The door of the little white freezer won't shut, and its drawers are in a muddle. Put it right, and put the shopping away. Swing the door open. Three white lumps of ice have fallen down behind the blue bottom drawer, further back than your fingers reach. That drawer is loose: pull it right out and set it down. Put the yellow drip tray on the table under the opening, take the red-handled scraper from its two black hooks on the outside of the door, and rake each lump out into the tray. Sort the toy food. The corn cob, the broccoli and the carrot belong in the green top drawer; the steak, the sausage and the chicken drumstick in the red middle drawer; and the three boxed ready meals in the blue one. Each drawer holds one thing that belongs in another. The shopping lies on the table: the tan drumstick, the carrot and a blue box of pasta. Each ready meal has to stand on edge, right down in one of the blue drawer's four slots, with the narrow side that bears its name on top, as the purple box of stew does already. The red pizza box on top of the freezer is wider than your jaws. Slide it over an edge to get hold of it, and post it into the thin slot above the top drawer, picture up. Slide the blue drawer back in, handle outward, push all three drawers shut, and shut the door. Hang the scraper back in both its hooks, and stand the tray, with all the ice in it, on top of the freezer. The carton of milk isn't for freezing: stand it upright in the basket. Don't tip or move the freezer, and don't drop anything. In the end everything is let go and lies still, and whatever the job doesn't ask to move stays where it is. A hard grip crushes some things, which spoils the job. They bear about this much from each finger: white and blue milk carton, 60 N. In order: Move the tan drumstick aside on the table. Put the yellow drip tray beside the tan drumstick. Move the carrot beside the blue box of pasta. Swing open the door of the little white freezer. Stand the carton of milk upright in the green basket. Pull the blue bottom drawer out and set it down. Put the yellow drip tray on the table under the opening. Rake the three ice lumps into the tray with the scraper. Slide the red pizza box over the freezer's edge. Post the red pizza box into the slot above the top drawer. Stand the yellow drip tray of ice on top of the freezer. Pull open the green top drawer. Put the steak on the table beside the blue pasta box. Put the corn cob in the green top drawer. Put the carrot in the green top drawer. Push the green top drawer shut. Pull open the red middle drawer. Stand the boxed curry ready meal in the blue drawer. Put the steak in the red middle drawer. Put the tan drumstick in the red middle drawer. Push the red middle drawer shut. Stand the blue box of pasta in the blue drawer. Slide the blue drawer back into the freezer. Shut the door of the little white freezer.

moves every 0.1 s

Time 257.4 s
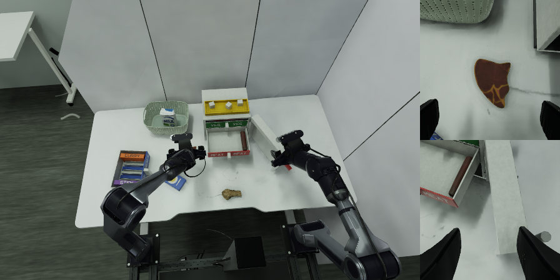C561 R560704351472574561591500542051 L472733365495584554600500509092

hold
L500514506500501500500
L500527513500503500500
L499544520500505500495
L497555523499505501495
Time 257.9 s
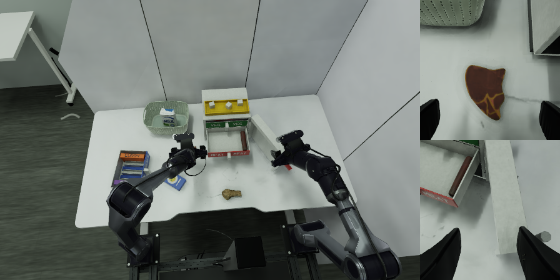C561 R560704351472574561591500542051 L474740370498583556600499505089

L495555522499504501500
L495550521
L496542518
L496535517
